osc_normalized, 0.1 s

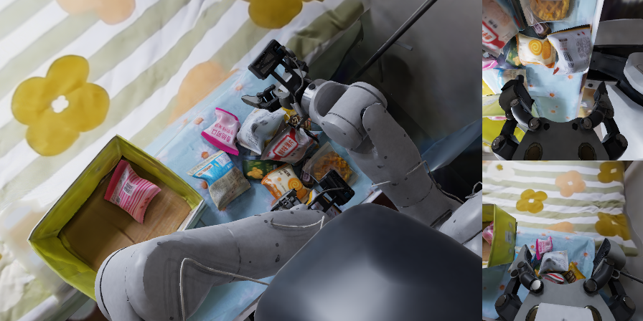R 459 -236 244, 81 14 -57, 16 -99 -1, 121. L 177 -114 129, 7 -20 -98, -100 -1 -7, 120. Camera 223 29 1179, 14 -12 -98, -66 -75 0

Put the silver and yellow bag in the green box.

[0.000, 0.000, 0.000, 0.000, 0.000, 0.000, -1.00, -0.018, -0.013, -0.011, 0.009, -0.001, -0.010, -1.00]
